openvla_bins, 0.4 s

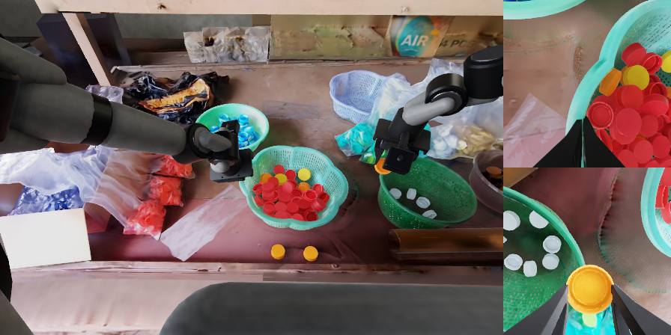R 312 -11 579, 1 66 75, -89 -33 31, 35. L -20 15 650, 32 25 91, 95 -12 -30, 1. Base. Camera 564, 0 -69 -72

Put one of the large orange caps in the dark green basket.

165 132 123 115 126 137 86 128 128 128 128 128 128 0 128 128 128
